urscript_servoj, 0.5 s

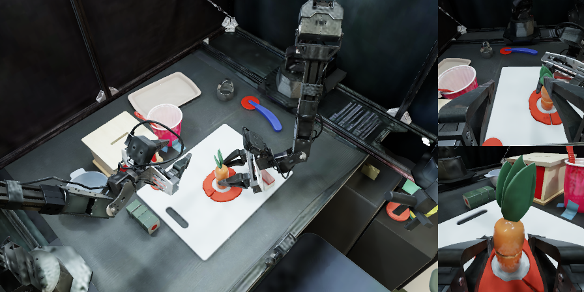R joints 36 31 27 -89 67 149, -80 -26 50, 63 70 -33, 73 -68 -5, 44. L joints -14 -10 59 -32 -46 23, -17 63 188, 13 -98 -15, -99 -12 -4, 62. Camera -459 367 867, 44 -44 -78, -71 -70 0
servoj([0.6211, 0.5386, 0.4786, -1.5588, 1.1775, 2.6083]) # right
rq_move(77) # right
servoj([-0.2516, -0.1796, 1.0372, -0.5601, -0.8082, 0.4070]) # left
rq_move(0) # left

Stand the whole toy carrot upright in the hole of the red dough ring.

servoj([0.6239, 0.5383, 0.4843, -1.5725, 1.1819, 2.6151]) # right
rq_move(0) # right
